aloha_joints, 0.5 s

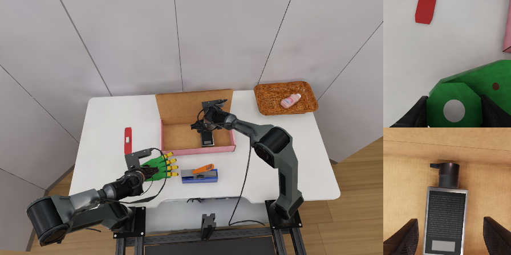R joints 39 117 -83 -18 47 45, 372 -53 107, 30 2 -95, 13 -99 2, 62. L joints -54 64 -16 42 44 -100, 172 248 117, 48 13 -87, 27 -96 1, 46. Camera -147 23 1051, 48 0 -88, -4 -100 -2
[-0.937, 1.118, -0.275, 0.734, 0.765, -1.743, 0.46, 0.681, 2.035, -1.443, -0.319, 0.821, 0.782, 0.62]

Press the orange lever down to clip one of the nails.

[-0.937, 1.118, -0.275, 0.734, 0.765, -1.743, 0.01, 0.725, 1.783, -1.164, -0.157, 0.666, 0.311, 0.42]
